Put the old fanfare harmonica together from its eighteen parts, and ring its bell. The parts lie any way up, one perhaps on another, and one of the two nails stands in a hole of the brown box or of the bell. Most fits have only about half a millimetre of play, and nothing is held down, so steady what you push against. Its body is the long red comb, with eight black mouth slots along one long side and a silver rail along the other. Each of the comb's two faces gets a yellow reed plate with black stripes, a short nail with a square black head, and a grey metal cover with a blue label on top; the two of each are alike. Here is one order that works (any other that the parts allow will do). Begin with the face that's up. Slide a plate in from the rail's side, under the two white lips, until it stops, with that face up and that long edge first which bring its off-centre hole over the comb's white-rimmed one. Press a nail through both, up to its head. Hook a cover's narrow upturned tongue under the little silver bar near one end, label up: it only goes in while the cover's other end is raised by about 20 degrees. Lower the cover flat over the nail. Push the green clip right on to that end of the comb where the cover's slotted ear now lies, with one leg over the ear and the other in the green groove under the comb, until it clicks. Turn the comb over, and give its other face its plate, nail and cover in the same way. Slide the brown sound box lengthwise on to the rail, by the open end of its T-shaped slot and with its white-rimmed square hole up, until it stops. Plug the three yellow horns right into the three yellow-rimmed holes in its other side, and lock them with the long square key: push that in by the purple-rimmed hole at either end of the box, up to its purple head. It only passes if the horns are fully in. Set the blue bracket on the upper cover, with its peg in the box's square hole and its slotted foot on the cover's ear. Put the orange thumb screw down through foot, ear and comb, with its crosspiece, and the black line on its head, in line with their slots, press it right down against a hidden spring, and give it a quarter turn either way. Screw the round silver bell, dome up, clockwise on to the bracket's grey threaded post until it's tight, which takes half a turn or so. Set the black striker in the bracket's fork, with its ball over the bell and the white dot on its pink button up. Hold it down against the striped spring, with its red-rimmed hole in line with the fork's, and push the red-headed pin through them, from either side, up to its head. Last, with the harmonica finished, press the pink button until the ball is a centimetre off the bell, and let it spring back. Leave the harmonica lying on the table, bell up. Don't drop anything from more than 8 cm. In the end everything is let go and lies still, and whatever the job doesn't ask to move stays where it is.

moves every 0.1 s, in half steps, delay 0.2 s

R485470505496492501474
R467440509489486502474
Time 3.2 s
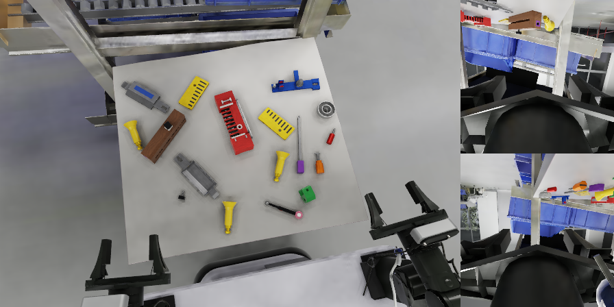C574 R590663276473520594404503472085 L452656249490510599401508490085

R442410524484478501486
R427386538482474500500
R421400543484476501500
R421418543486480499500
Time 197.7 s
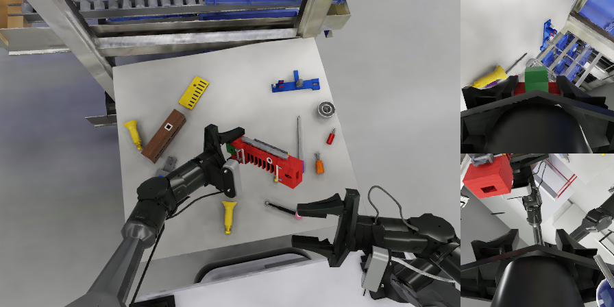C574 R531635254400504507497567425058 L507661304565539565485423562050

R511492496 L449488557505466515490
R513492497 L438488560502458519490
R515494497 L430490559500456520490
R518494502502502502500 L429494546494456519490
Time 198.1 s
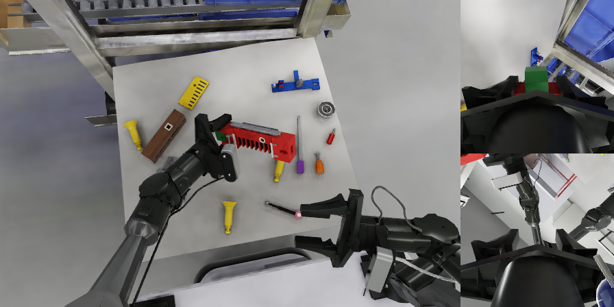C574 R533635254400504507497567426058 L499662313548544576479422559050

R521496507502506502500 L431496536490460520490
R525490534502518502500 L434500523486462519490
R531488558502530502500 L438502513483464521490
R535480577502540502500 L445506500479468520490
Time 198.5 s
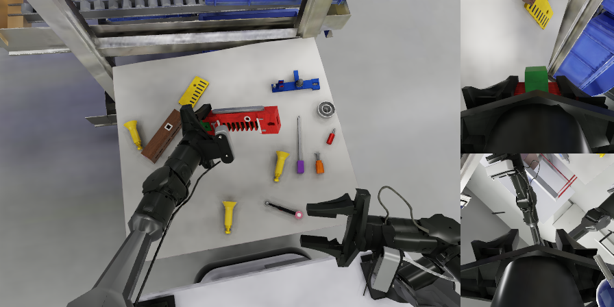C574 R536635255401504510495567426058 L488665318524554581470425559050

R537476586503544503500 L451506492475474519490
R529478576503538503500 L465500492482484517490
R534472579503540505500 L473502484481488514490
R539468584505544507500 L476504479480488516490
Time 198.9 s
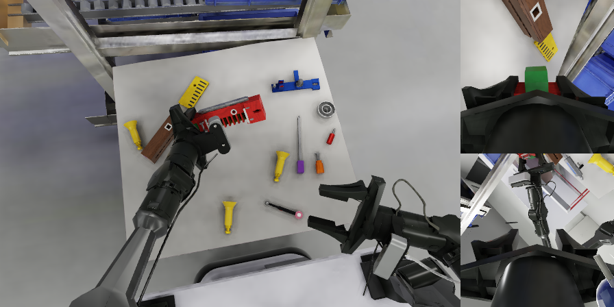C574 R541633266404504528482568429058 L480669315506567574462433564050

R538470573505540505500 L481500484483492515490
R543468575505542505500 L483502476479494514490
R549468576505544505500 L484504468474496515490
R545470567505538505500 L485502472479498514490
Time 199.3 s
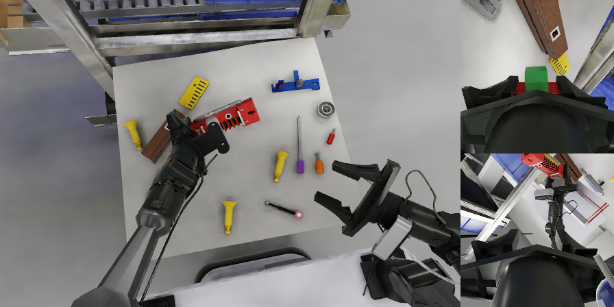C574 R545631276411502545468567433058 L478673310499577563457442570050

R551468566503540505500 L489504465475500513490
R559468568503542505500 L493506458472500515490
R551470558503536503500 L491502463477502513490
R559470558501538504500 L495506454473504513490
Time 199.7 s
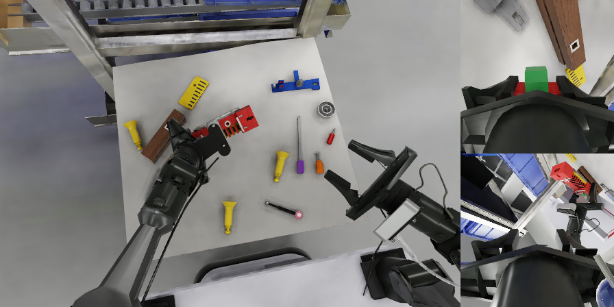C574 R552629286421501561454566441058 L479676303497587549454455576050

R566470557501542504500 L497508446467506511490
R557474547502536502500 L494504454473506513490
R564474546499538504500 L497504446469508510490
R572474546499540504500 L501506437465510509490
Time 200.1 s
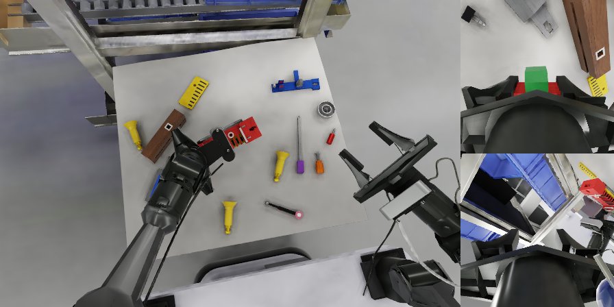C574 R561627295435501576442563449058 L482678294499594534452470582050

R560474535500534502500 L497504446469512510490
R564476534500534502500 L499506436465514509490
R573478534497538503500 L501508427459514508490
R560478525500530502500 L495506438467514509490
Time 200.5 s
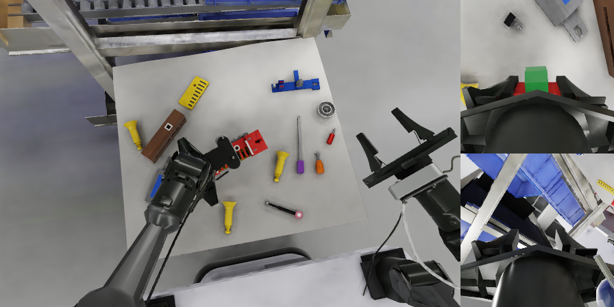C574 R570626301449503586432560458058 L486679286502598519453484587050

R565482522496534501500 L489522447471514510490
R573484522493536503500 L481536453475512513490
R584488520489542504500 L477534462481510514490
R587492514487542505500 L472526467483510515490
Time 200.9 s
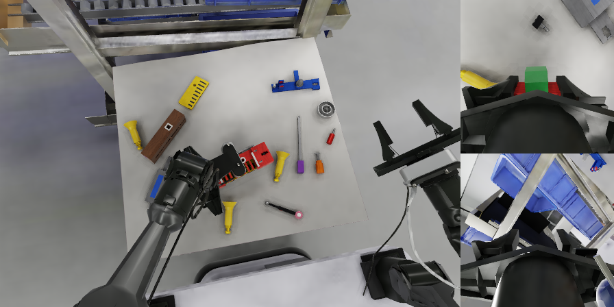C574 R581627306467507594422554469058 L489680280506600507454496589050

R585498506483540504500 L472514476489510514490
R580500501483538504500 L474508480491510514490
R573506491480536506500 L471506482491510514490
R568508486478534508500 L471506482491510514490
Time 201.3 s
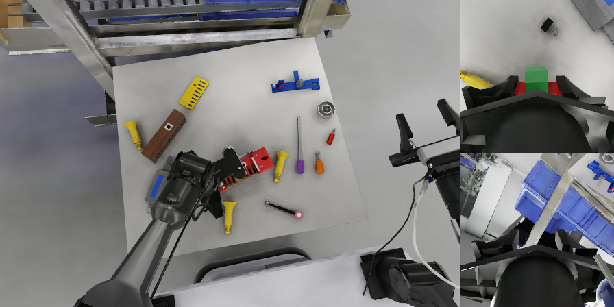C574 R595631309489519598413546482058 L489683278505600504454499589050

R559514480476530509500 L473506482491510512490
R554516475474528509500 L481506486492506510490
R542520468472522508500 L488504491494504507490
R534522464470520508500 L493502496
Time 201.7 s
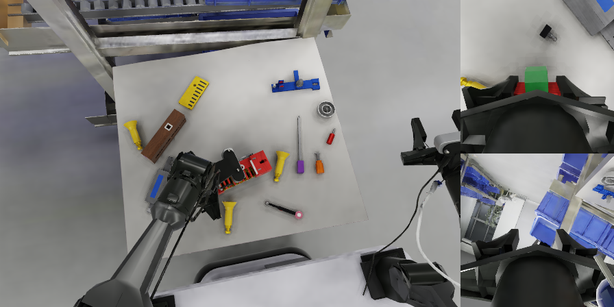C574 R605638306505537593406533492058 L487683276501600501458500591050

R521524458470516508500
R514524454468512507500
R503524449467508509500
R493524447467504511500
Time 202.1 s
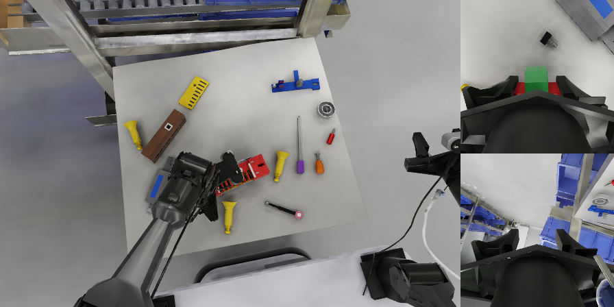C574 R608646299510557581402521497058 L486684276500600500459500591050

R487520448469498510500
R484514452472496506500
R486508460477494503500
R494500472486494499500
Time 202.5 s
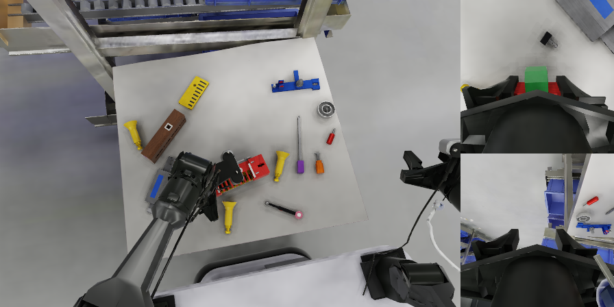C574 R604652291503574567400507496058 L486684276500600500459500591050

R494496478490494498500
R496496481493492496500
R498494481493492494500
R497496483493492494500
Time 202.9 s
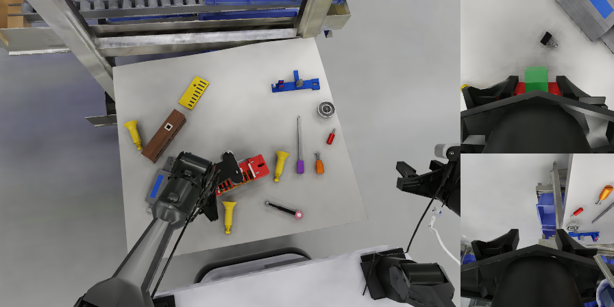C574 R601654287498580561400501495058 L486684276499600500459500591050

R499494484495494495500
R499494484495494495500
R499496484495492495500
R501494486495492493500
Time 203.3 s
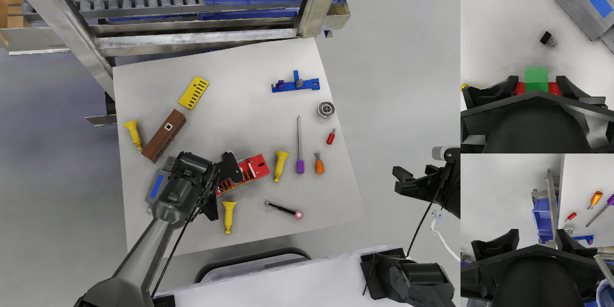C574 R599655285494582557400498494058 L486684276500600500459500591050

R504492489498494491500
R508492493500496490500
R511492494502496490500
R513492497502496490500
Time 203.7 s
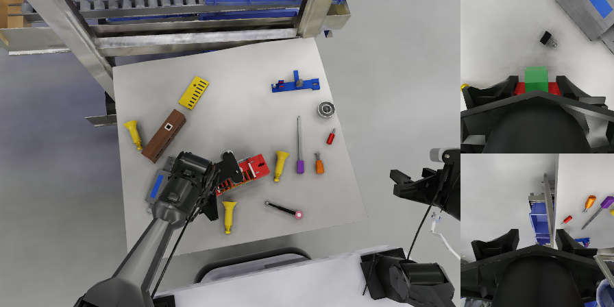C574 R598655283492583555400496492058 L486684276500600500459500591050

R513492497502496490500
R513492497501496488500
R511492496500498490500
R509494498502498492500
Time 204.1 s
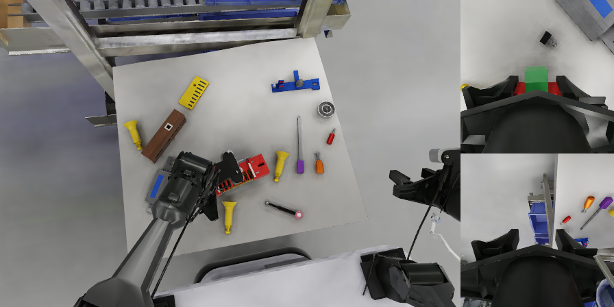C574 R598655283493583555400497491058 L486684276500600500459500591050

R504498499
hold
hold
hold
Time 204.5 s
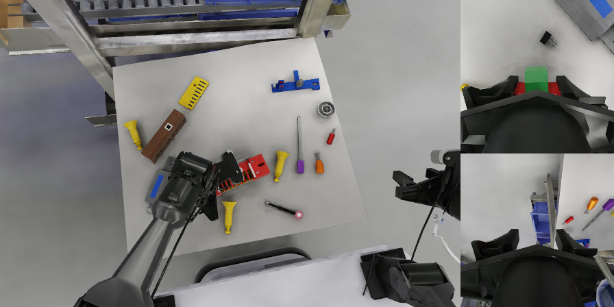C574 R599654283495583555400500491058 L486684276500600500459500591050

L498506502
L495514503502498500490
L495512503
L496516499
L497520497500500502490
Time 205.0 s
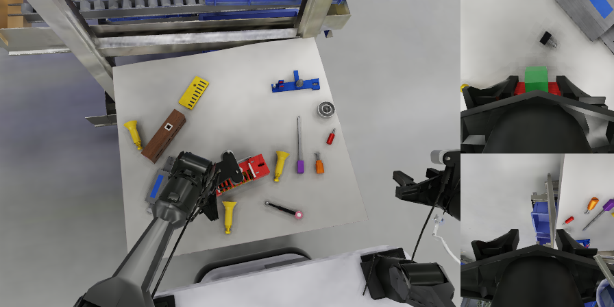C574 R599654283495583555400500490058 L486684276499600500459500591050

L497520497
L499522496498500502490
L501522494
L501520494498500500490
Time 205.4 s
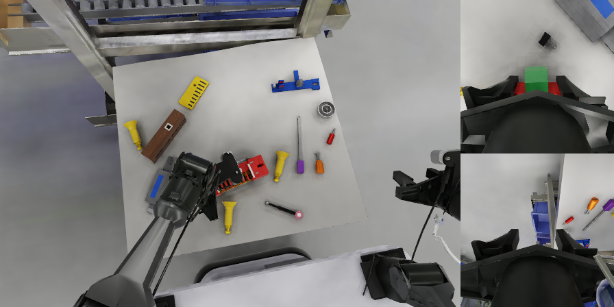C574 R599654283495583555400500490058 L485686276499600500459500591050

L499516496
L501512496
L501508496
L499508496
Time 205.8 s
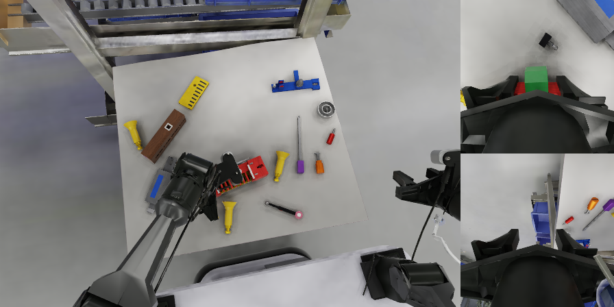C574 R599654283495583555400500490058 L485688276498600499459500591050

L499508496
L499508496
L501506496
L501502496
L500502498
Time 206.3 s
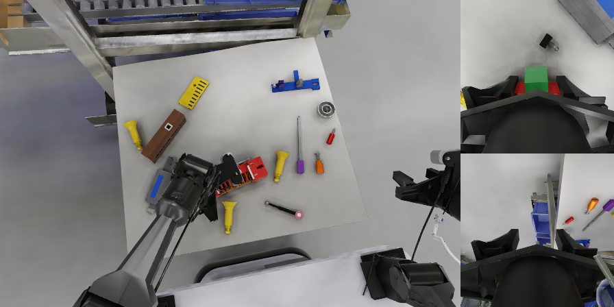C574 R599654283495583555400500490058 L485688275498600499459500591050

L500500498498500500520
L500500498498500500520
L500500498498500500517
hold
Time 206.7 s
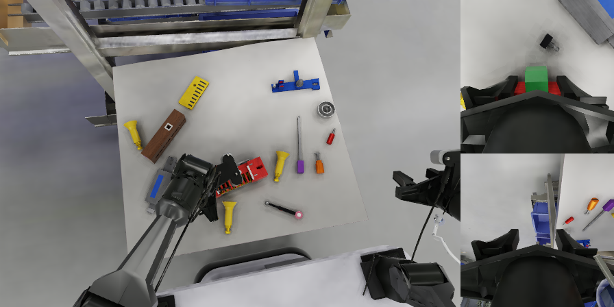C574 R599654283495583555400500490058 L485688275499600499459500591066

hold
hold
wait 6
L500490498500500500490
L500480498500500500490
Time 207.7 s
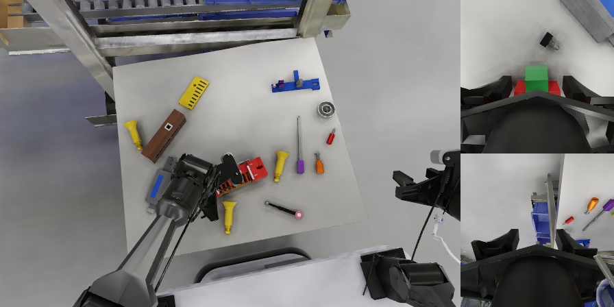C574 R599654283495583555400500490058 L486688276499600499459500591068

L500472498500500500494
L498468498
L500466500
L500466502502500500500
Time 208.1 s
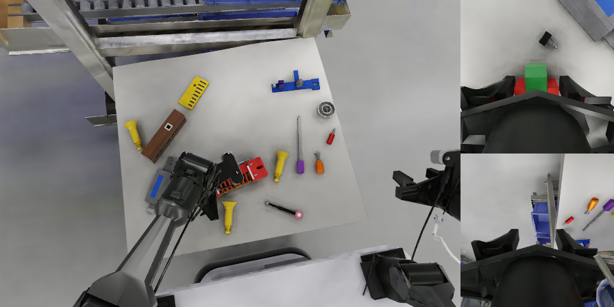C574 R599654283495583555400500490058 L486685276499600499459500591059

L501468504504500499500
L503470507507500497500
L502468511509498496500
L503468515511498496500
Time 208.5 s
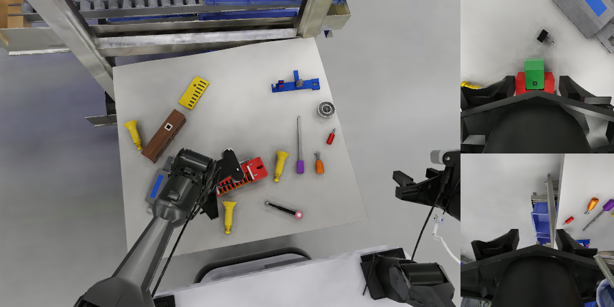C574 R599654283495583555400500490058 L486681277500600501459499591059

L506456522516498493500
L508448528518496492500
L509428545525492489500
L510412559530490484500
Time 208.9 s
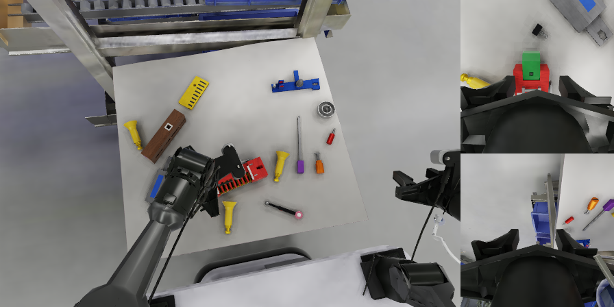C574 R599654283495583555400500490058 L487676280502600507459494591059

L508400575535484481500
L508392586536480477500
L506394595536476475500
L503398603534474475500
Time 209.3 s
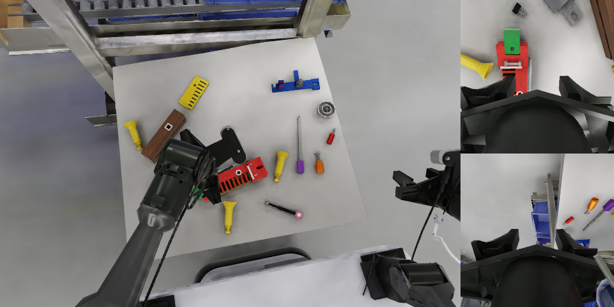C574 R599654283495583555400500490058 L489662290510597523453484587059

L496412614530472474500
L493420621529470471500
L486436614524470472500
L484448605521472476500
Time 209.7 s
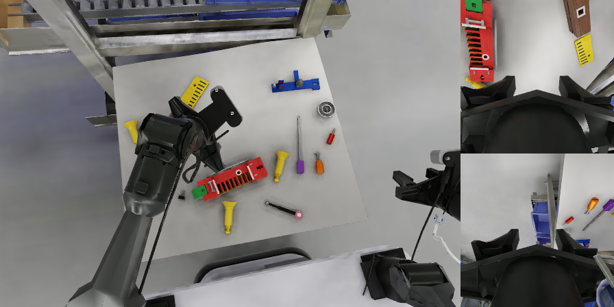C574 R599654283495583555400500490058 L489648307517591539439479577059

L483456597521476478500
L480468594519476477500
L476476595519476477500
L474480595517476477500
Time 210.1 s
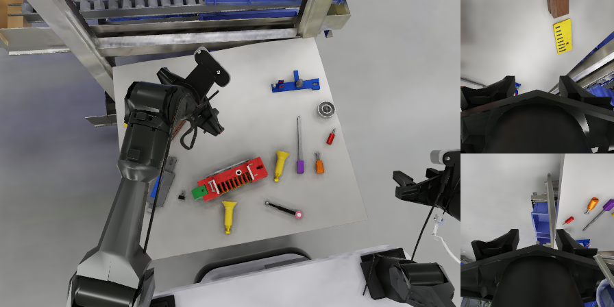C574 R599654283495583555400500490058 L486646322520587546428481567059

L473490590517478479500
L472500582514480481500
L474504576512480482500
L476512566510482484500
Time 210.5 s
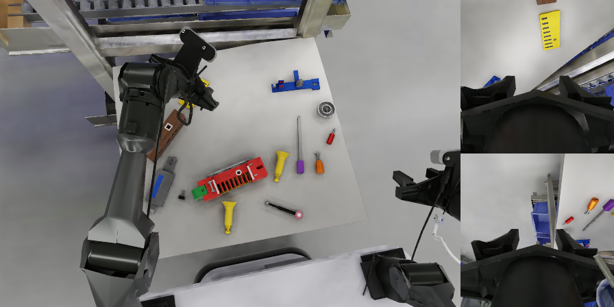C574 R599654283495583555400500490058 L482652335522585548420488558059

L478518557507484485500
L479522549507486485500
L484522537504488489500
L489514530506490491500
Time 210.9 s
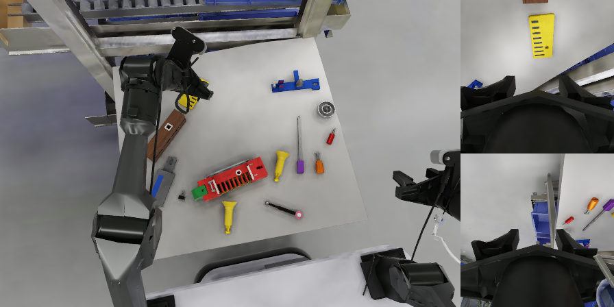C574 R599654283495583555400500490058 L478665342522587545415495552059

L494500527508492491500
L497488524510492492500
L497472522514494493500
L500466520516494493500
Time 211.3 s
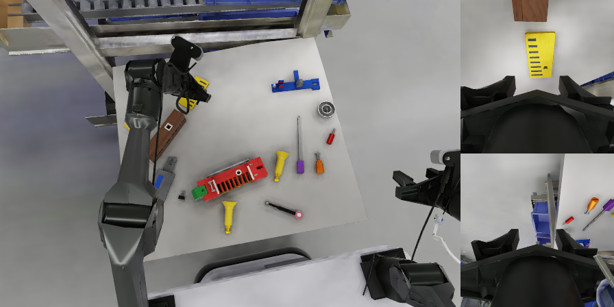C574 R599654283495583555400500490058 L477676344522589539414500550059

L502464521518496494500
L502468521515496495500
L502468519515496495500
L502466519515496495500
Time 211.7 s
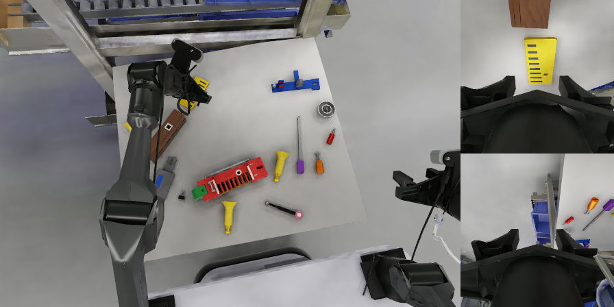C574 R599654283495583555400500490058 L477680344523590538413501549059

L502466519515496495500
L502466519515496495500
L503464517515498495500
L504460517515498495500
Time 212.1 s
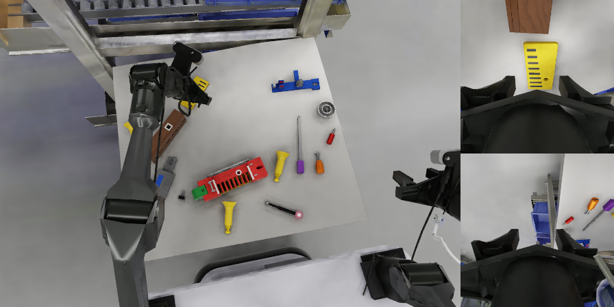C574 R599654283495583555400500490058 L477682344523590537413502549059

L502454519517498496500
L502452519517496496500
L502450519517496496500
L503448517517496496500
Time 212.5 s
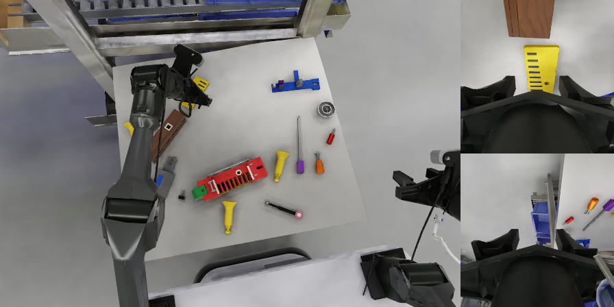C574 R599654283495583555400500490058 L477684344523590537413502549059

L501452515515498497500
L500462510511498498500
L499478506506498499500
L499490504
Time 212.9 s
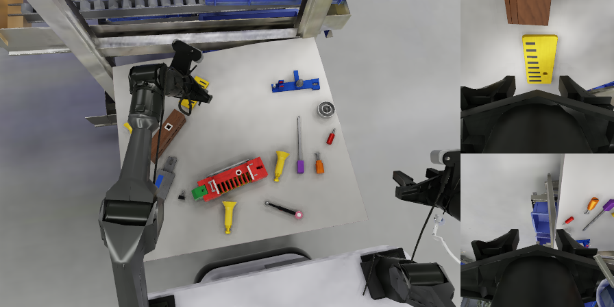C574 R599654283495583555400500490058 L477679346524587542413500549059

L499494504
hold
hold
hold
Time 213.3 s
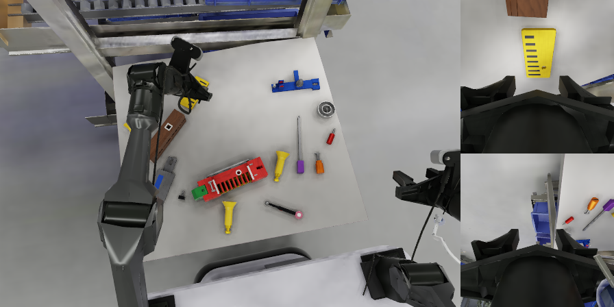C574 R599654283495583555400500490058 L477678346524587544412500548059

L494516501
L492532500498502502500
L490532500
L492532498
L494534499
L498540498
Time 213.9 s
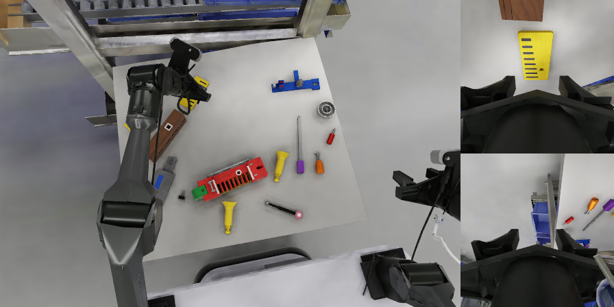C574 R599654283495583555400500490058 L476679347523587544412499548059

L501542496
L503542497
L503536497
L505534497
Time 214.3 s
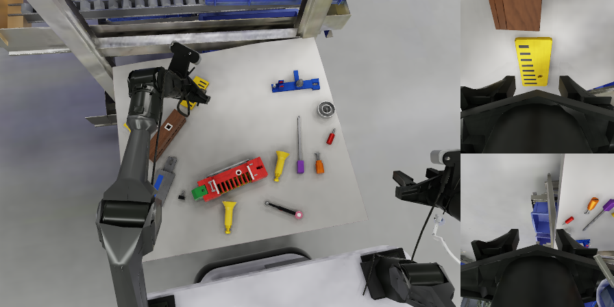C574 R599654283495583555400500490058 L476683347523587544412499548059

L505530497
L508524500
L512520503498500498500
L512518501
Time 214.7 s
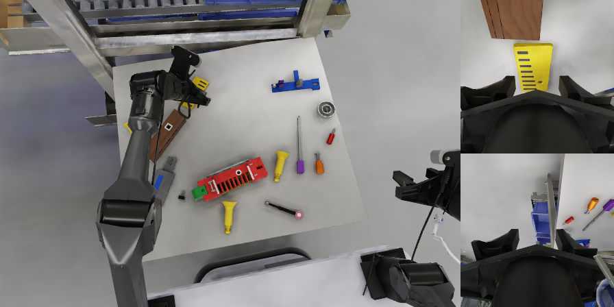C574 R599654283495583555400500490058 L476685347523587544412499548059

L510512500
L507514497
L507514495
L507514495
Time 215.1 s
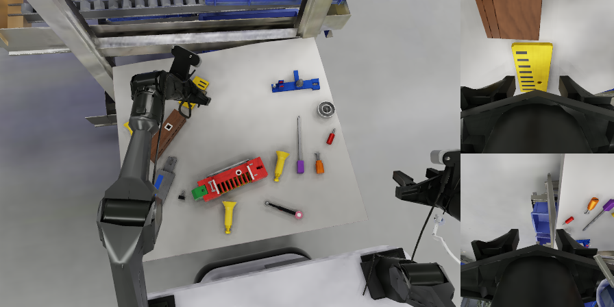C574 R599654283495583555400500490058 L476686348524586545412499548059

L505514495
L505514495
L505512497
L504508499
L504504499
hold
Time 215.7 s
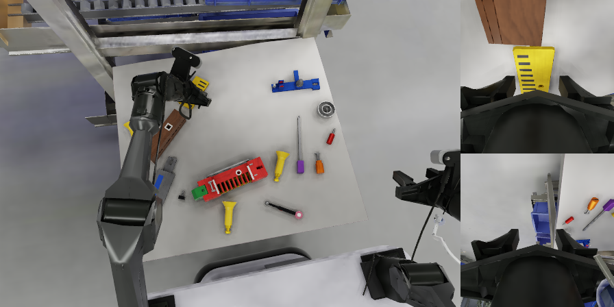C574 R599654283495583555400500490058 L476688347524587544412500548059

hold
hold
hold
L500498500500500500460
L500498500500500500460
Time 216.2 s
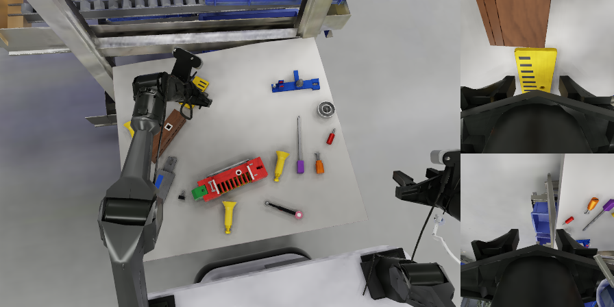C574 R599654283495583555400500490058 L476688347524587544412500548059

L500498500500500500460
L500498500500500500460
L500498500500500500460
L500498500500500500460
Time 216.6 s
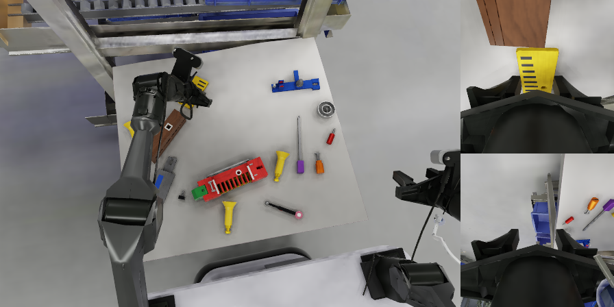C574 R599654283495583555400500490058 L477688347524587544412500548043

R481498510493508513504 L503468495500504502490
R460494522488516526500 L506440489
R449490530485520534500 L523434468500516502490
R443494529480522535500 L538438449500526502490
R453498521482518529500 L538452449502528502490
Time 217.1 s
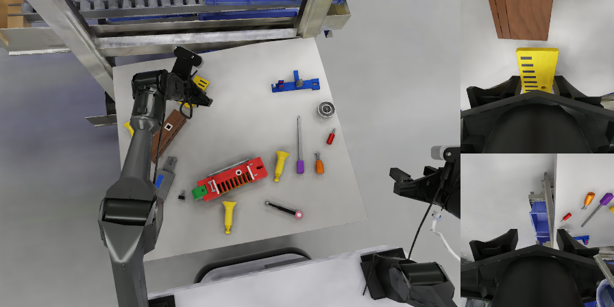C574 R595653286491584554400491496062 L478683345525587542413501550043

R451500518480518526500 L544468438500530502490
R447502517478518526500 L546480430498532502490
R452500514479516524500 L540486435498528502490
R450500512479518524500 L540488435500528500490
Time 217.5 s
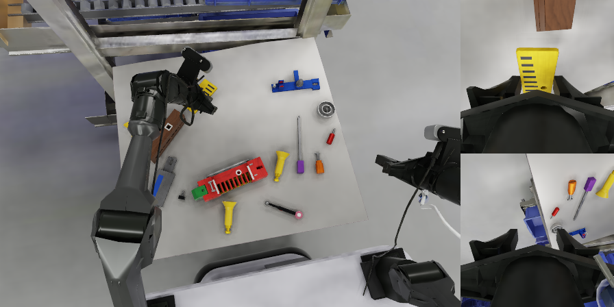C574 R587653290484587547403477508062 L484677336530588537423500563043

R447502509477518524500 L539490431500528498490
R449502508477518522500 L537494430500528498490
R445504507477518522500 L536498426500528498490
R444504504475518521500 L535502422500528498490
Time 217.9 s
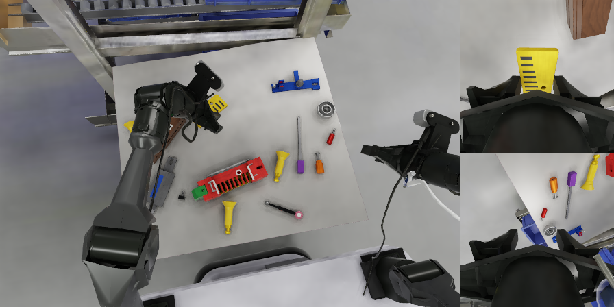C574 R580653294478589541408467521062 L490675324536588531434500575043

R446504503475516519500 L533504423500526498490
R440504502473518521500 L531510421498526498490
R437504499471520520500 L530514418498526498490
R444504496474518517500 L526516428497522497490
